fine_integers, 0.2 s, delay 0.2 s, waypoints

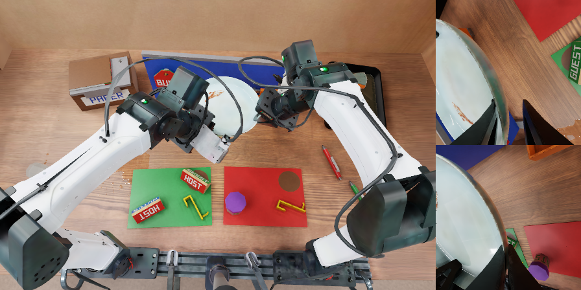R 331 -103 203, 20 44 -87, -33 -81 -49, 4. L 291 30 201, 37 -35 -86, -66 55 -51, 27. Camera -47 1 799, 45 0 -89, 1 -100 1
33099,-10305,20296,-25919,5143,-1490,380,29064,3044,20075,-11992,25910,-7295,2710

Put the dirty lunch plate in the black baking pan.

33289,-10690,20430,-26188,4658,-1897,0,29053,4044,22075,-12011,25821,-6780,2802
